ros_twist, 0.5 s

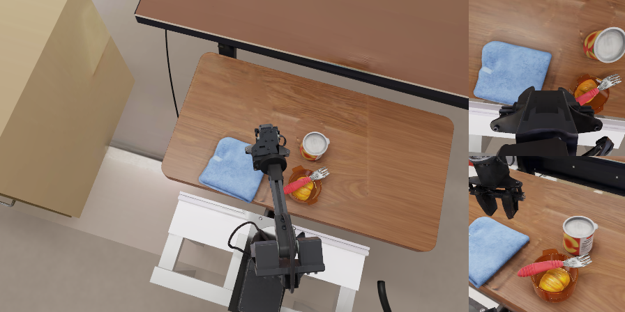R 205 58 130, 5 -6 -100, 14 -99 7, 35. Camera -62 73 1024, 27 7 -96, 23 -97 0

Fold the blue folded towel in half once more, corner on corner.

twist: {linear: {x: -0.059, y: 0.059, z: -0.026}, angular: {x: -0.05, y: 0.00, z: 0.73}}
gripper: {position: 0.034}
